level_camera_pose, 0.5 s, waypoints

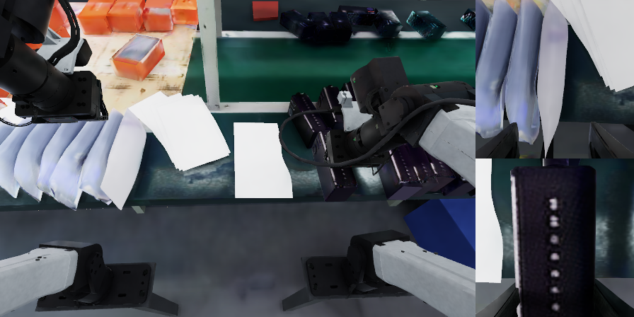R 224 430 303, -3 94 35, 100 1 5, 46. L -259 317 312, -4 91 42, 100 0 9, 50. Camera 549, 2 82 57, 100 -2 0
R556607326497594535600501505046 L435579328496591542600500509050

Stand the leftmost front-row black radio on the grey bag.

R541610325500595532600500499000
